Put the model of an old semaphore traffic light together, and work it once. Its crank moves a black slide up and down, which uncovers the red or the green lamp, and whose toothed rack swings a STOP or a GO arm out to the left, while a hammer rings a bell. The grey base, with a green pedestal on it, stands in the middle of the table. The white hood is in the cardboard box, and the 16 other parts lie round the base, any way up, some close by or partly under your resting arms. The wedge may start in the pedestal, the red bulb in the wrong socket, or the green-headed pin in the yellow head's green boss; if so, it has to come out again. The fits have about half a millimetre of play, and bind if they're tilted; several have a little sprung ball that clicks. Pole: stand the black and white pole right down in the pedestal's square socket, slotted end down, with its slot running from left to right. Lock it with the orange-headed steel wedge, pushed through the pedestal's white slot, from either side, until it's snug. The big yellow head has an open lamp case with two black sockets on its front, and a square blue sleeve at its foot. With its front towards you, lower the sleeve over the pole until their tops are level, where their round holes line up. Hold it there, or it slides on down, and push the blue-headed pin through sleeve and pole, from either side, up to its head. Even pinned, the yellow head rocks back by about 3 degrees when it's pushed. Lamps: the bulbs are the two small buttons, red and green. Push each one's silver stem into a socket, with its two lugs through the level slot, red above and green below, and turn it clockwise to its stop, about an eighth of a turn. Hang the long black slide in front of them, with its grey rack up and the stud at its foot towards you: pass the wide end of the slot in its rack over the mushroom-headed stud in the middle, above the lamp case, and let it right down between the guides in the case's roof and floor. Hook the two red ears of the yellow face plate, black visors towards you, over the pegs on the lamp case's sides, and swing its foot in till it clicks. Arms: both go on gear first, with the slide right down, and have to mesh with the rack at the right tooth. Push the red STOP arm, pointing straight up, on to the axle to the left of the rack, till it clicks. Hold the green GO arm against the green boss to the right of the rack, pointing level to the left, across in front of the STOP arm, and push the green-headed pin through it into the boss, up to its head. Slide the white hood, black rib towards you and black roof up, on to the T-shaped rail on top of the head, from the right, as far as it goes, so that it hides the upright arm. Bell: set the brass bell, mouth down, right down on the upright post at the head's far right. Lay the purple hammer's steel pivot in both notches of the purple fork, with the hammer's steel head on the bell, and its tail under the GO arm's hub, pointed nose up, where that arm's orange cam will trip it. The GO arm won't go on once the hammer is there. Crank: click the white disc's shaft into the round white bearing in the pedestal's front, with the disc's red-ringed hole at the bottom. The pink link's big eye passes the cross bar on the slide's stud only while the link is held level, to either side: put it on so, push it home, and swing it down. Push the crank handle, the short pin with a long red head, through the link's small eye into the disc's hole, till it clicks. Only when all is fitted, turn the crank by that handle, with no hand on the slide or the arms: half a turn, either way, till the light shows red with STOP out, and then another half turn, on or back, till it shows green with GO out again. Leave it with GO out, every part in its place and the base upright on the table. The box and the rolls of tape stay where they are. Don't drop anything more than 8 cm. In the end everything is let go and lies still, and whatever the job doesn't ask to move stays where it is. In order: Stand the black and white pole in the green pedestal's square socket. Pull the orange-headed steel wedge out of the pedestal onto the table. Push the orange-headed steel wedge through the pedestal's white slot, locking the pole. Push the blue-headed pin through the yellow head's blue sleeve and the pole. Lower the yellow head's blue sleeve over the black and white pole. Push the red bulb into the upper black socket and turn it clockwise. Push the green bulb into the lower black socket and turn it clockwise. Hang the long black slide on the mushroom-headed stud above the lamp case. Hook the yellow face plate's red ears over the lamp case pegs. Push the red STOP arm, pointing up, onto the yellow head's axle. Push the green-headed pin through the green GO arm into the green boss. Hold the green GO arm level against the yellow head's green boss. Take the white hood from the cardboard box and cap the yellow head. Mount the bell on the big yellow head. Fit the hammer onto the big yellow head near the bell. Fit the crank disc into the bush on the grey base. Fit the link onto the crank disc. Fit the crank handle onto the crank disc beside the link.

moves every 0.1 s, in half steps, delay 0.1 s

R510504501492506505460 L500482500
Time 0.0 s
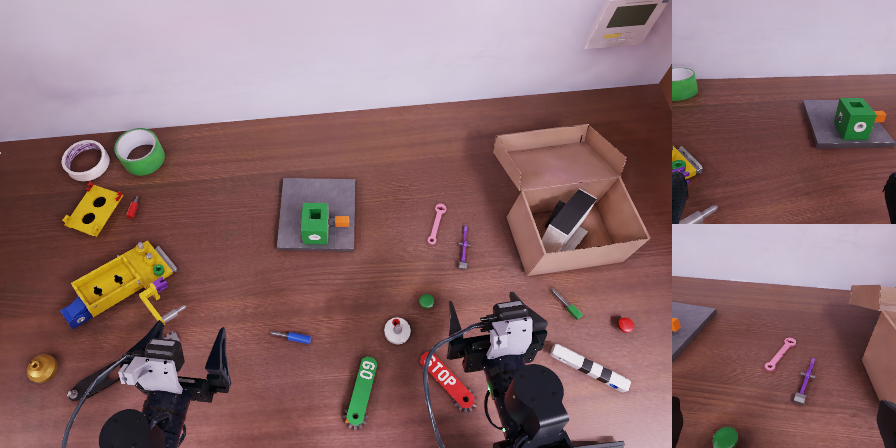C562 R554691319489518598599494513094 L445686308513514598599492488094

R520508501485512513460 L500464500498504500500
R538510500472526526466 L500422500498508498500
R552498499465538540484 L502374502502514498500
R560482500465550550492 L504348506506518496500
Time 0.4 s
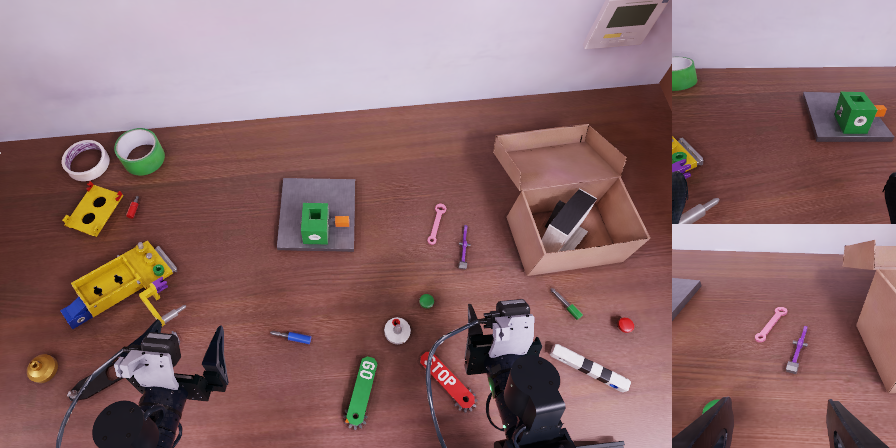C562 R558698319496533594600499505043 L444683308514520597599490488094

R562476502466556556500 L507350510506522496500
R560480502470560556500 L511378509506522498500
R558482502472562556500 L514402507508522500500
R554484501475566555500 L512436501508516502500
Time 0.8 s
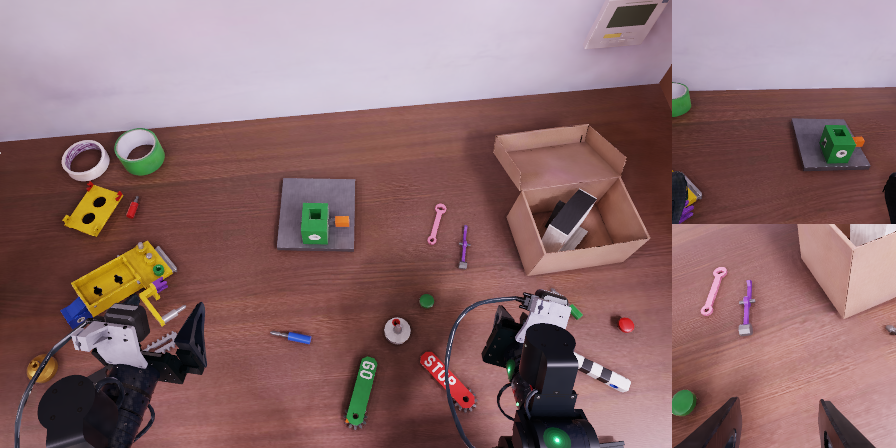C562 R570701316514561578592521468038 L443663311521520596597485482094

R554482501477568555500 L510456497508512504500
R554484501479572551500 L510468495508508504500
R554484501481574549500 L506470496508504506500
R554486501483576545500 L502468496508504506500
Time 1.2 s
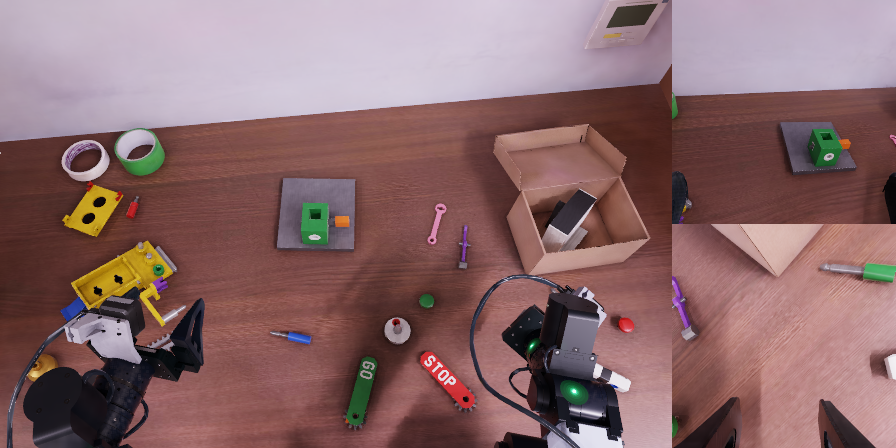C562 R579705313520581555567530432038 L444661311525520595596484478094

R556486501483578543500 L502470496508502506500
R554488501486580539500 L502476498508502504500
R554488501486580537500 L502488498
R554492497484582535500 L502492500
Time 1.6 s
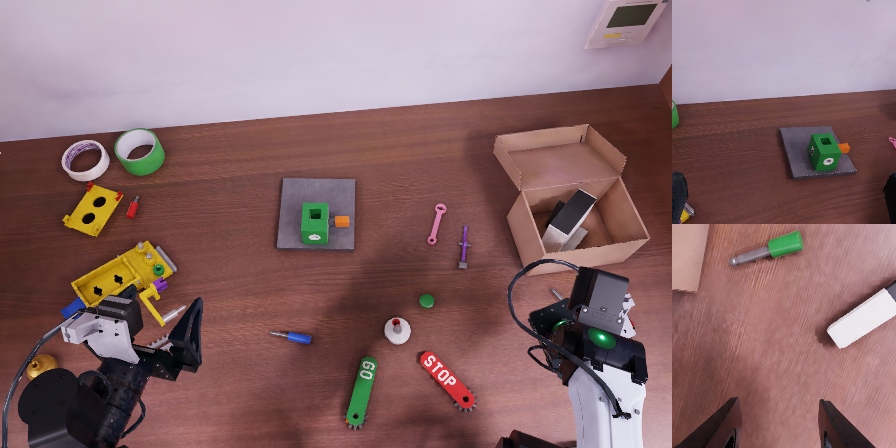C562 R586707310519592533532526409038 L444658311525518595596486477094

R556492497484584533500 L500492500
R556496495484584529500 L500494500
R557498493482584527500 L500496500
R550510495483578523500 L500496500
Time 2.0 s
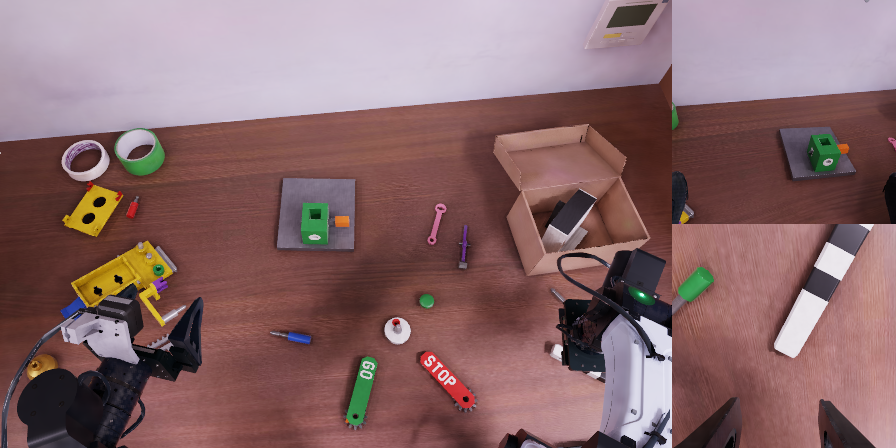C562 R594710305508599507482509402038 L444658311526518595596487476094

R546522497485570519500
R534528502491552511500
R526528506498534506500
R517512511502520500500
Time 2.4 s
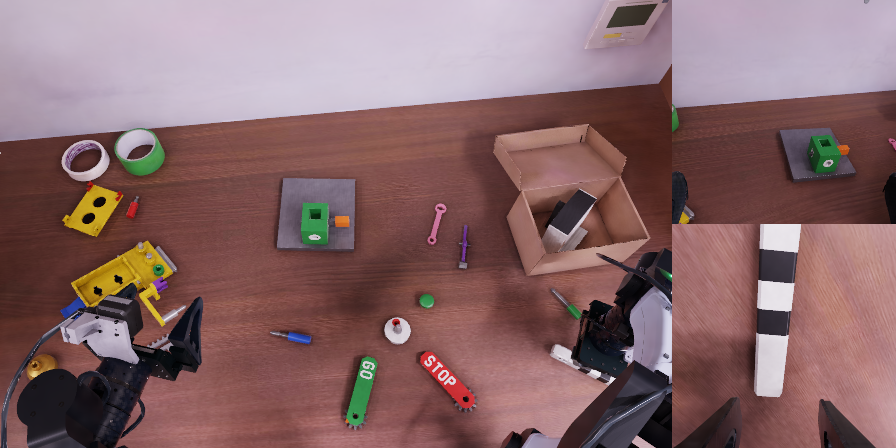C562 R598715303500600497457497410038 L444658311526517595596487476094

R513504509502512498500
R510500505502508498500
R510500505502506498500
R510500505502506498500
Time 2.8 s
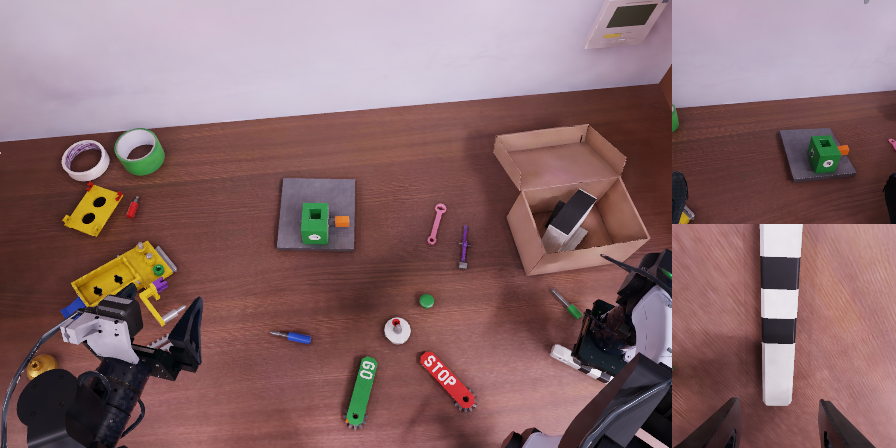C562 R599716303500600498453498412038 L444658311526517595596487476094

R508500502
R506500502
R504500502
R504500502
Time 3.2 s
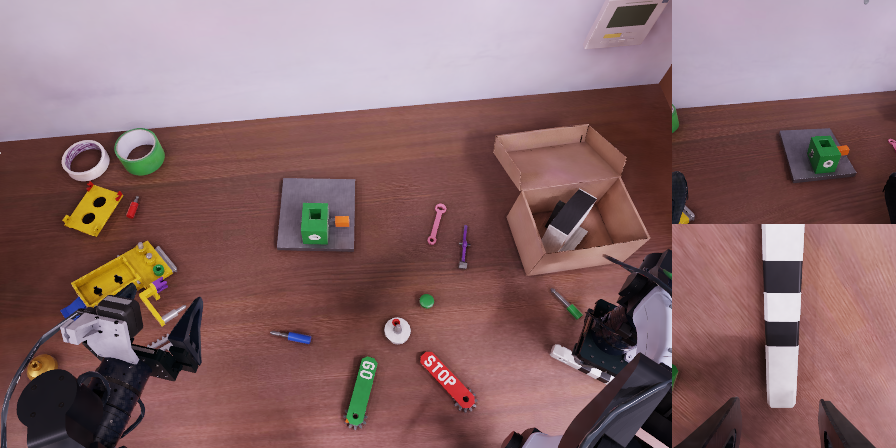C562 R600716304500600498451498413038 L444658311526517595596487476094

hold
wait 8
R502504500
R504512500
R502518496
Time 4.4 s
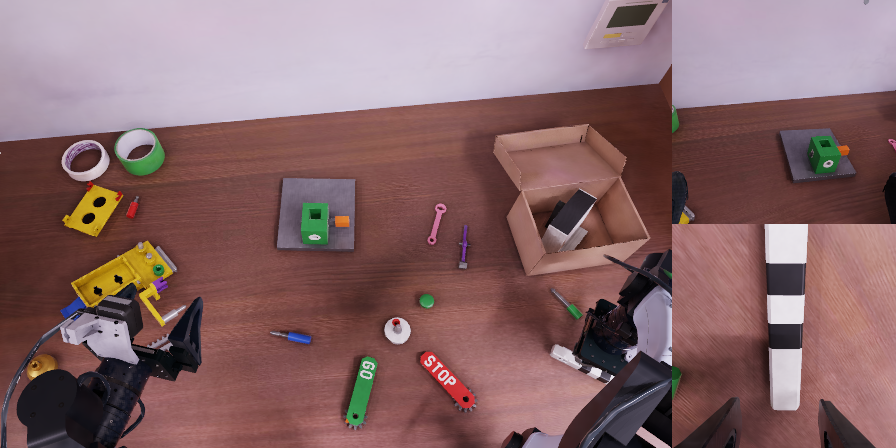C562 R601717305501600499450500413038 L444657311526517595596487476094

R499522490
R493520486496498504500
R489518483494496506500
R487514485494496504500
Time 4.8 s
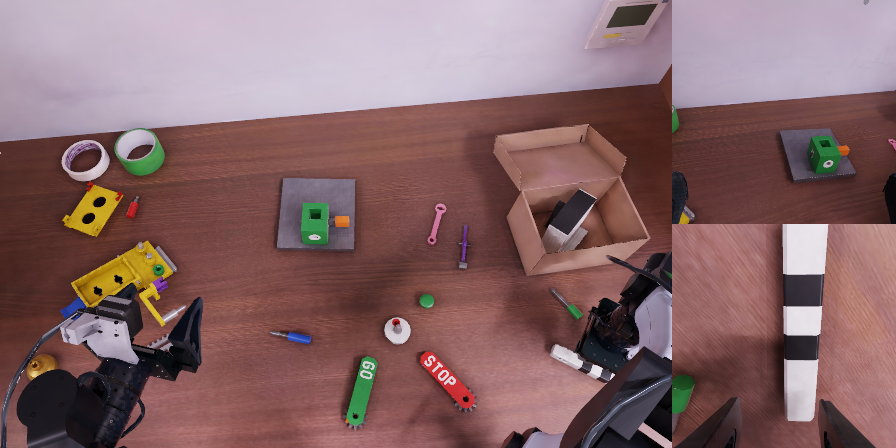C562 R602718305502600500449501414038 L444657311526517595596487476094

R489512485494496504500
R489524487496496504500
R489538487496496504500
R489534487496496504500
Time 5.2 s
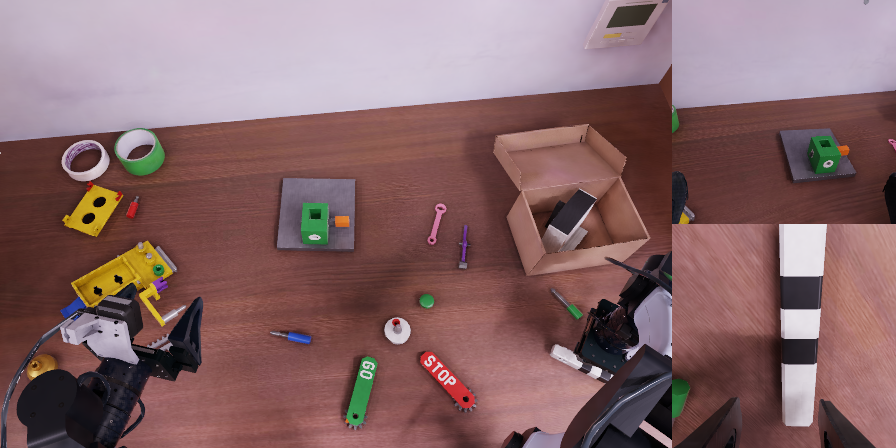C562 R602720305502600500449501414038 L444657311526517595596487476094

R489530487496498504500
R491528489
R491530489
R489528487496498504500
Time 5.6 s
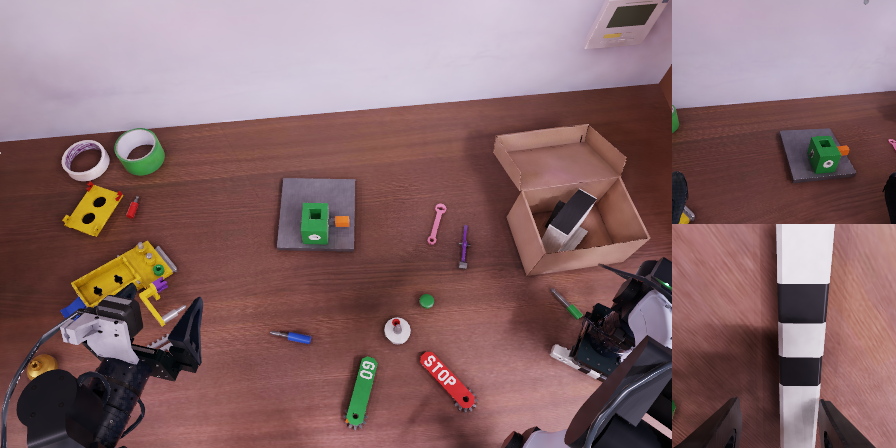C562 R602724305502600500450501414038 L444657311526517595596487476094

R491520489496498504500
R491520489
R491522489
R491524489
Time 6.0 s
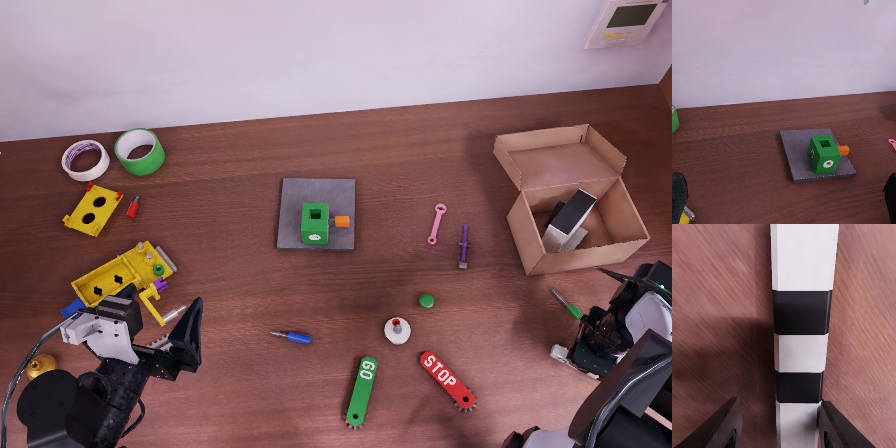C562 R602727305501600500450500414038 L444657311526517595596487476094

R491520487
R491514489
R491510489
R491508489
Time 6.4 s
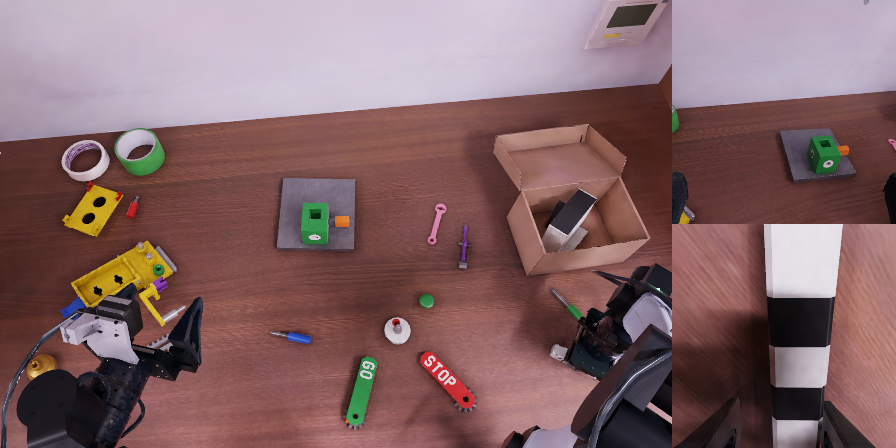C562 R602729305501600499450500414038 L444657311526517595596487476094

R491508489
R491508489
R494504494
R496502496
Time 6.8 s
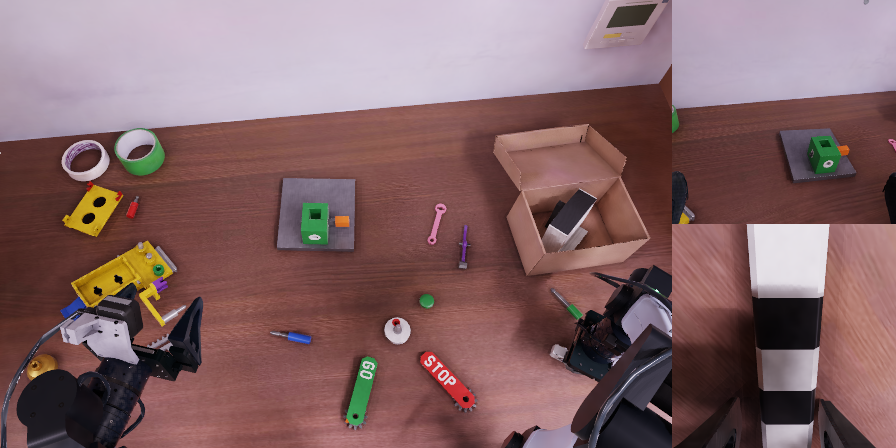C562 R601729304500600498450499413038 L444657311526517595596487476094

hold
R498502498500498500462
R500500500500500500462
R500500500500500500481
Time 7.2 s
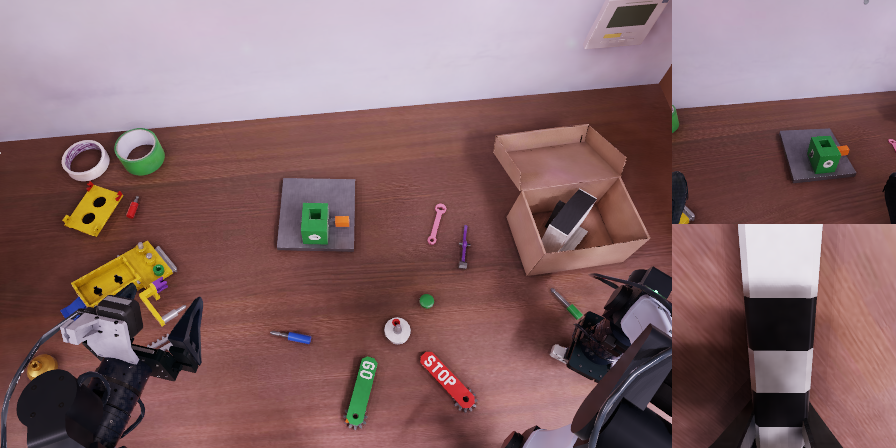C562 R601729303500600498450498413020 L444657311526517595596487476094

R500500500500500500481
R500500500500500500481
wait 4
R500494500 L518500501502510506460
R500488500 L534502504503522512460
R500470502 L566504510507542524468
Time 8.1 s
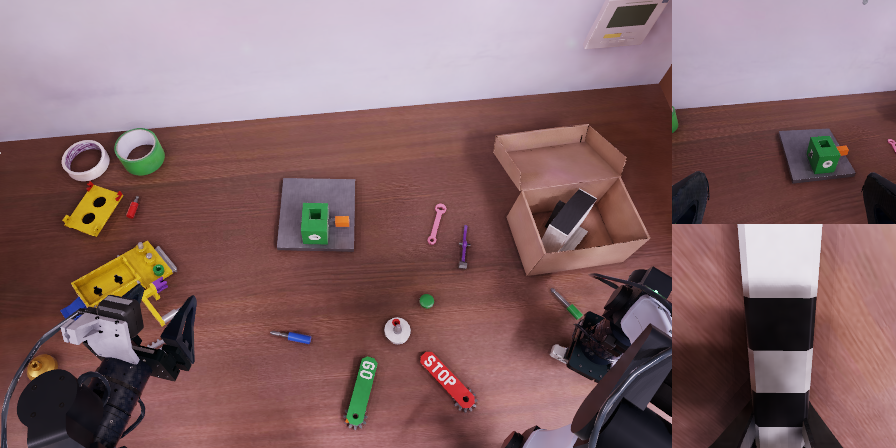C562 R601729303500600498450498413020 L445657311528516595596489474055

R502452504 L591510514510560535487
R503434518508492495490 L611514513511574543494
R510420539519486489490 L618514511515580547500
R493428556529464490490 L620510509519582549500
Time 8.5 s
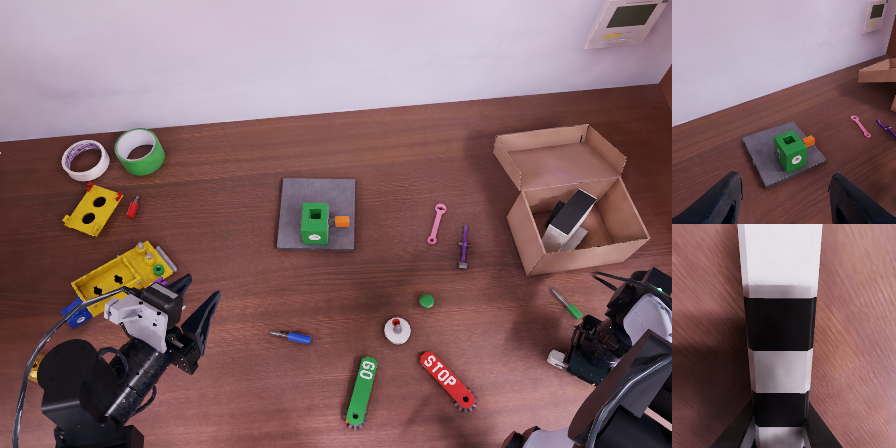C562 R598724301497600495452494412019 L461659314555521581582505443042

R472442564535444492490 L620508505523584550500
R452454571538424494490 L618508503525584550500
R440460568540416494490 L616510501527586548500
R426468558538410494490 L614510501529586546500
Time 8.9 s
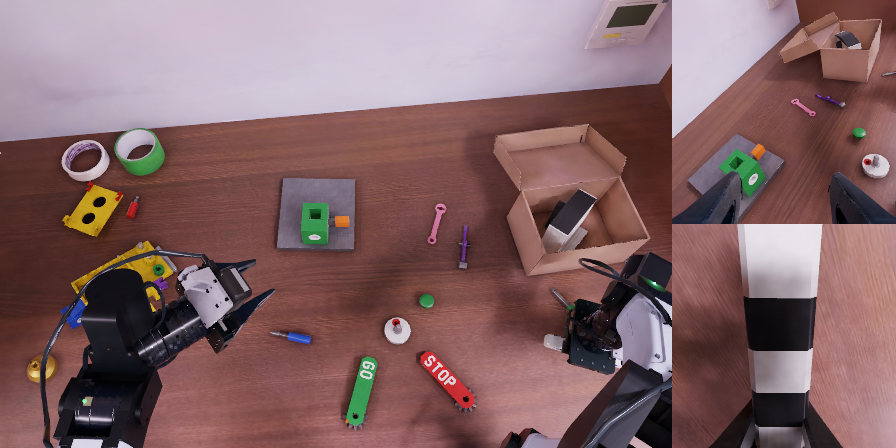C562 R593718310500599511482511402019 L479660317578535553547523415042

R419470549538408494490 L614508501531586544500
R417470545541408492490 L610504503531586542500
R417468543541408492490 L606506505532586538500
R414466537541408490490 L584504505532572528500
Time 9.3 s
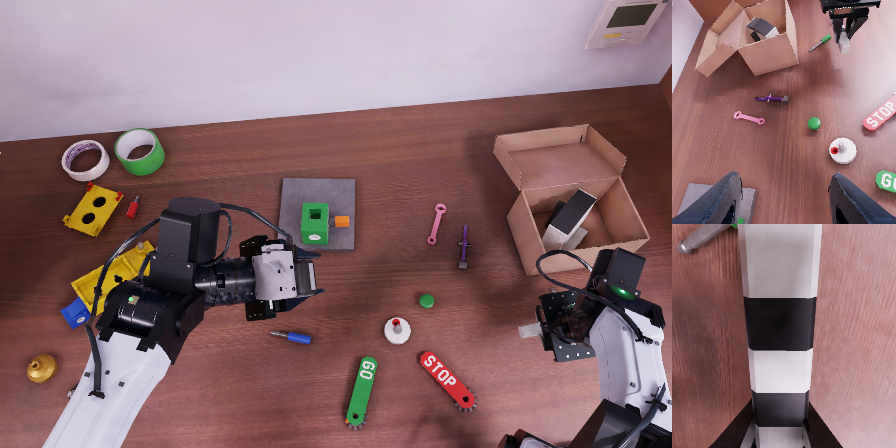C562 R582716316495596528526528408020 L498662319583552518500533406042

R412464535543408489490 L566506504529558520500
R408462526545408489490 L536506498521536511500
R408462522547408489490 L518506497514522505500
R407462516547408487490 L504512494506512502500
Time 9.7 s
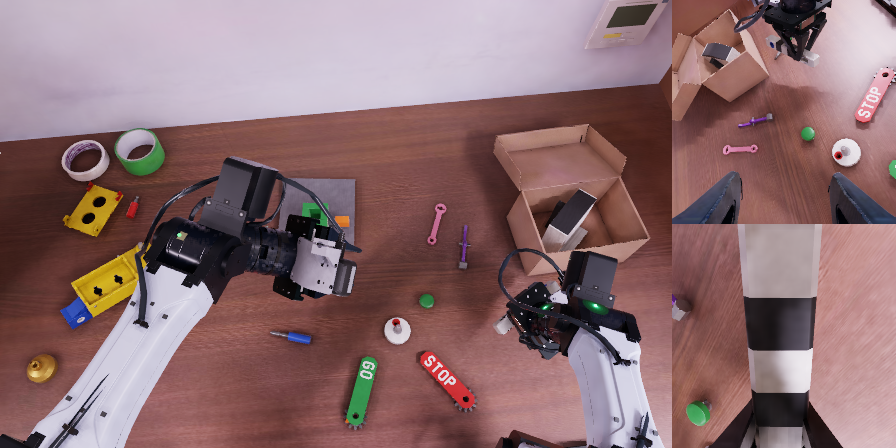C562 R571713320486590540561540431020 L505661320582557507477543412042

R405462514549410487490 L504512492500508502500
R407458516551410485490 L504514492496506502500
R411454519553412485490 L504514492496504502500
R414448523557414483490 L504512494
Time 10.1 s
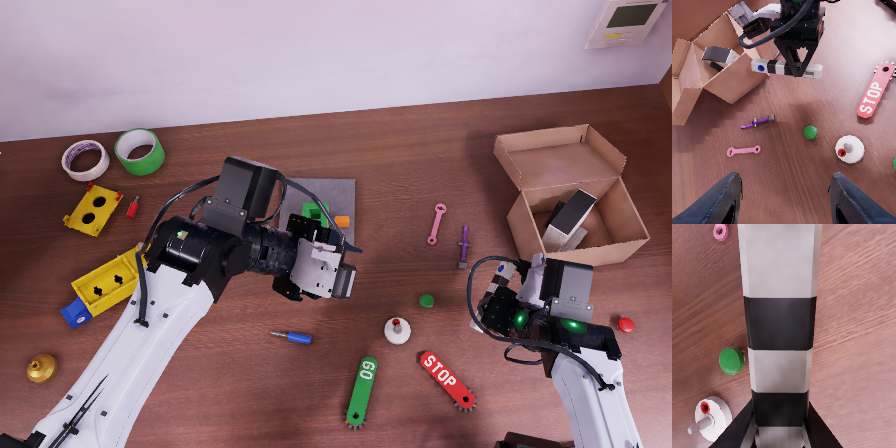C562 R559709322472581551585545475020 L505661320582558506475545414042

R416444523559416484490 L504508494
R415442521561418484490 L502508496
R413440515563418484490 L502506496
R411438507565420482490 L500504496
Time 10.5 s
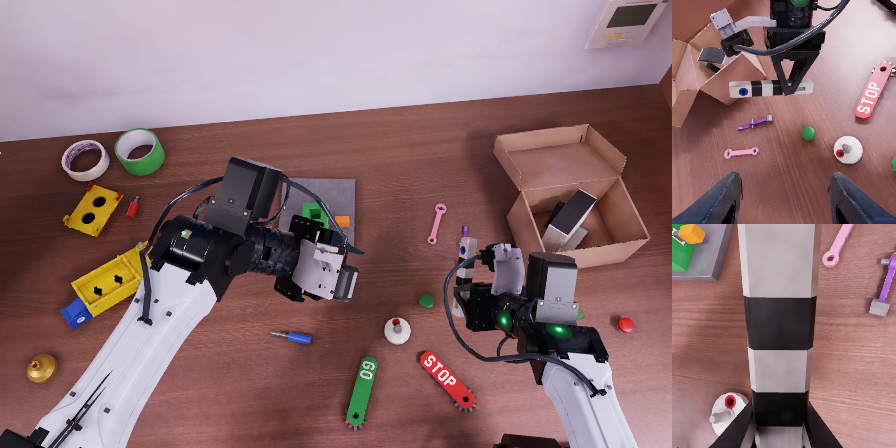C562 R546702328455567559589535529020 L506662320581558505474545414042

R412436501565420482490 L500504496
R412434495567422482490 L500504498
R414434491571424484490 L500504498
R415432485573426484490 L500504498
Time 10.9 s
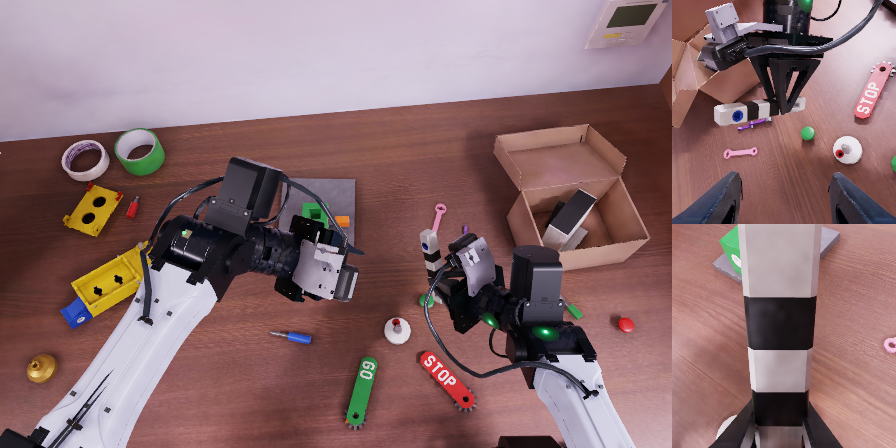C562 R535693331439552559573509567020 L506662320581558505474544414042

R415436475571426484490 L500504498
R416436467573428484490 L500504498
R418436463575432487490 L498504498
R432446464563444490490 L498504498
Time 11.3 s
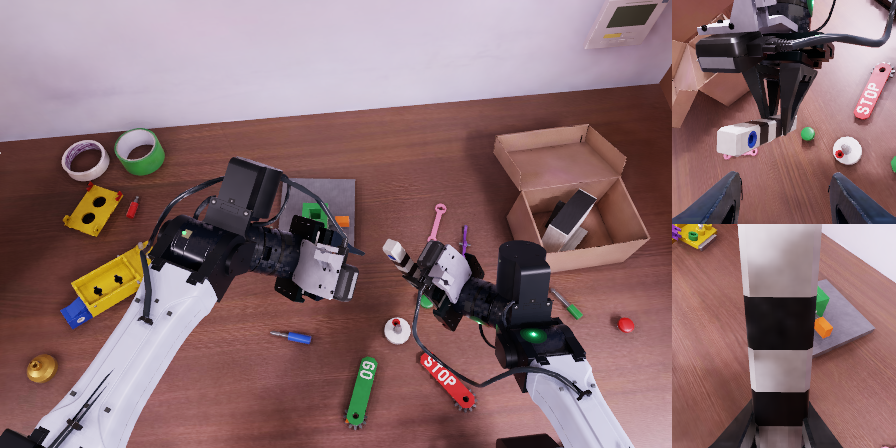C562 R523685329424538553546475585020 L506662319581558505474544414042

R448458465549454493490
R466468472532468498490
R475474478520478501490
R481480483512486503490
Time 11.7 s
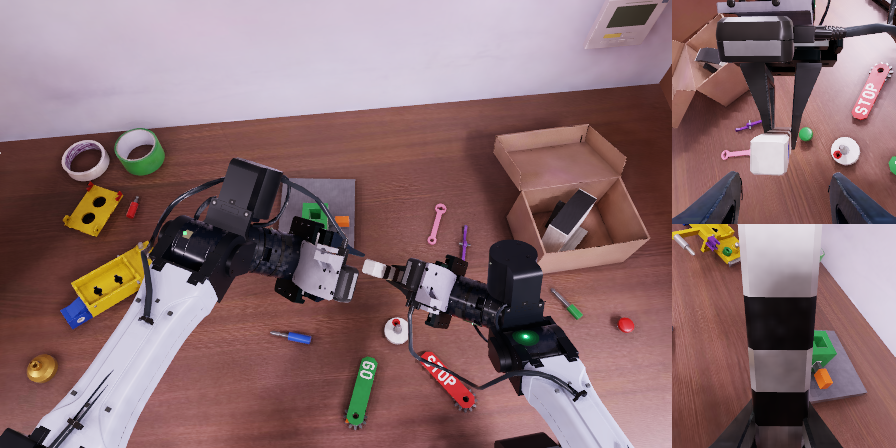C562 R519682327418532547531457585020 L506662319581558504474544414042

R485482485508488502490
R485484485504490504490
R485484485504490504490
R489486487504494504490
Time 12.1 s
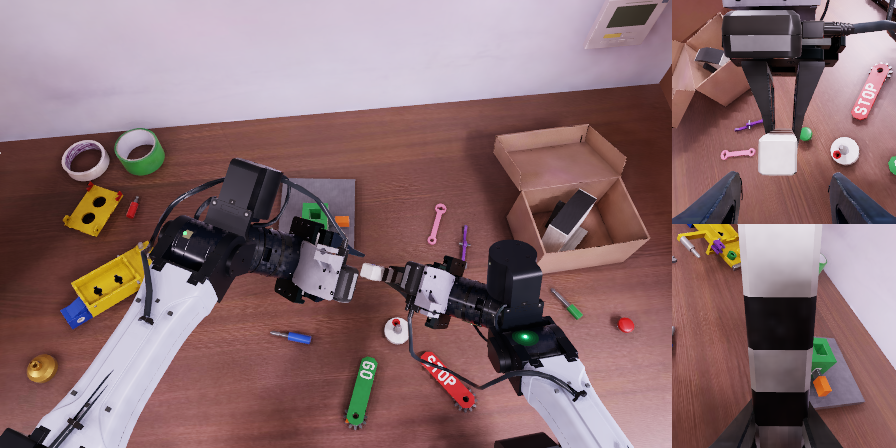C562 R518681326416531544529456585020 L506662319581558504473544414042

R495486492
R496492496
hold
hold
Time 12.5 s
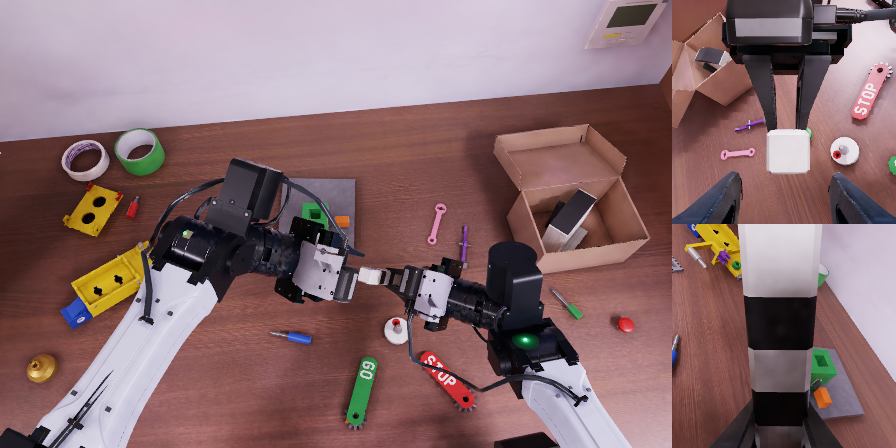C562 R517679325415529544527454584020 L506662319581558504473544414042

hold
hold
hold
hold
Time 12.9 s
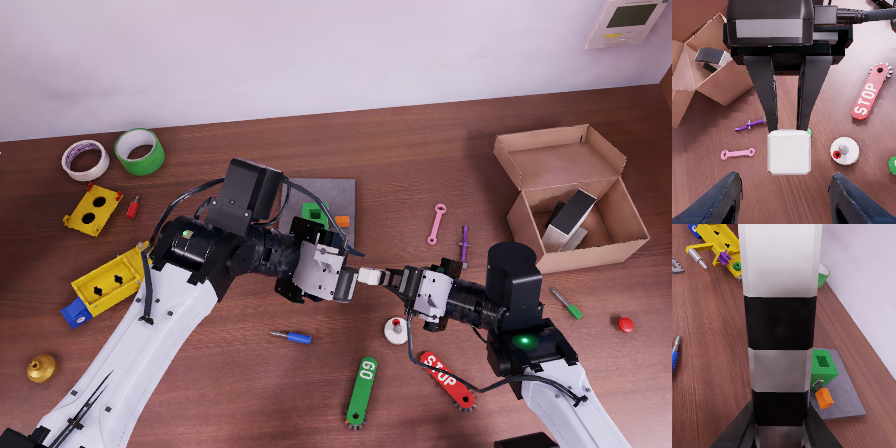C562 R517679325415529543528455585020 L506662319581558504473544414042

L510506499
L518512499
L524516499
L528516500504498500500
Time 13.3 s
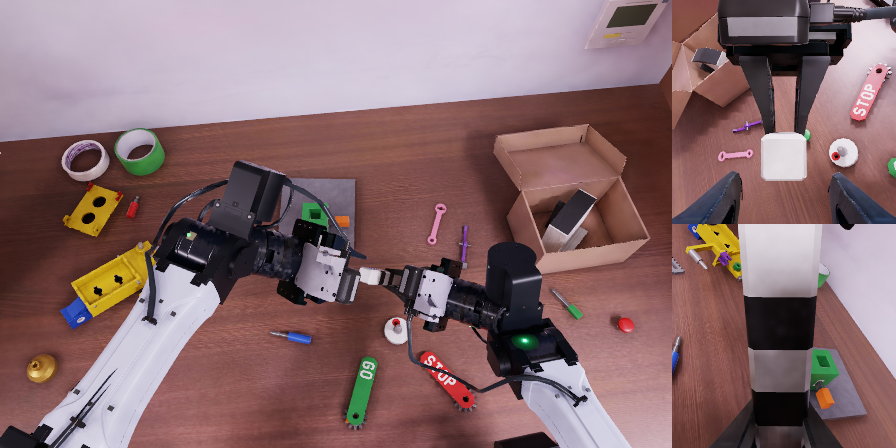C562 R516679325415529543528455585020 L508664319582557503473544414042

L518512501
L508506502
L504498506
L504496506
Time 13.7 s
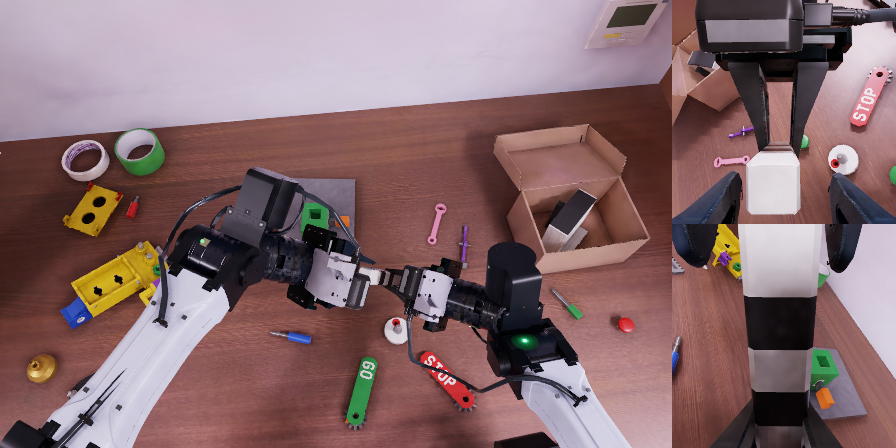C562 R516679325415529543528455585020 L510666318582558503473543414042

L510500507
L514504503
L518510501
L516512501
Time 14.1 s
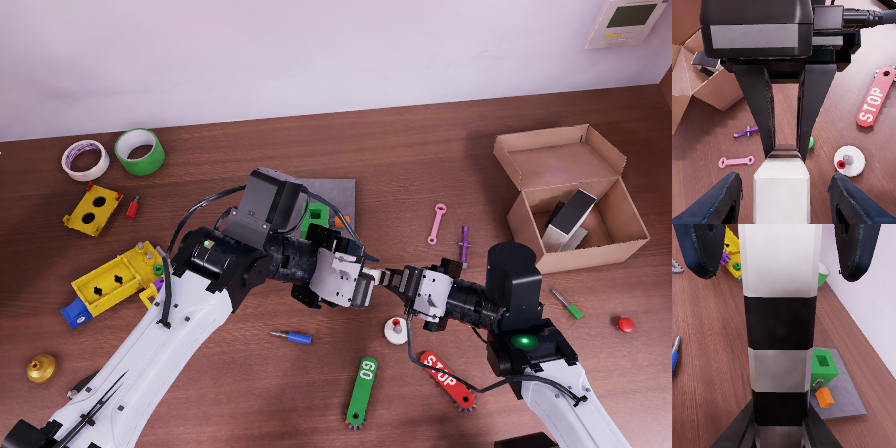C562 R517680325415529544528455585020 L512666319582557505473545415042

L516514503
L516514505
L516516505
L516520505
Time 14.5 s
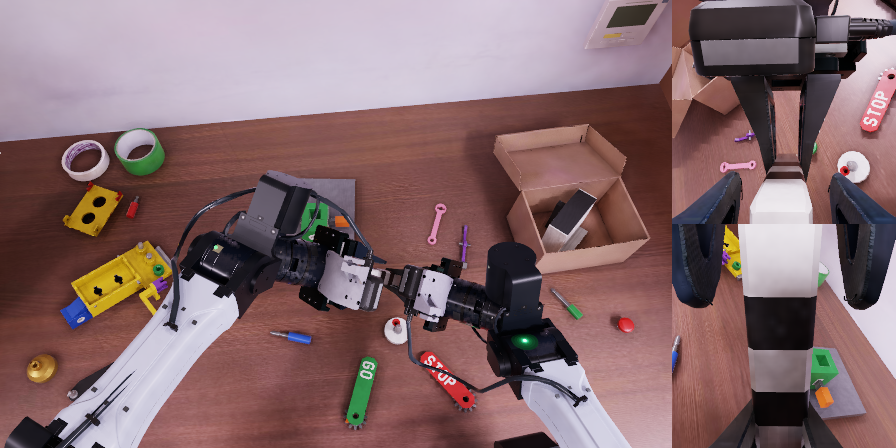C562 R517680325415529544528455585020 L514667319582557506474546415042

L512520505
L508516504
L504512504
L504508504
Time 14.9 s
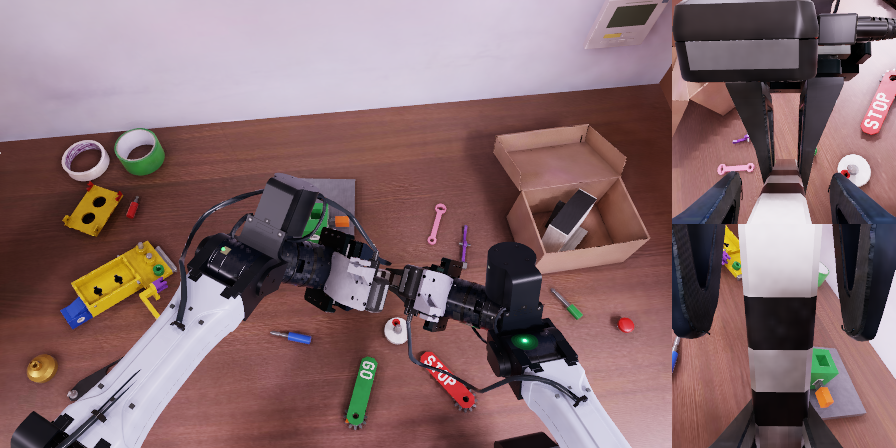C562 R517680325415529544528455585020 L515668319582557505474545415042

L504508504
L504506504
L502504504
hold
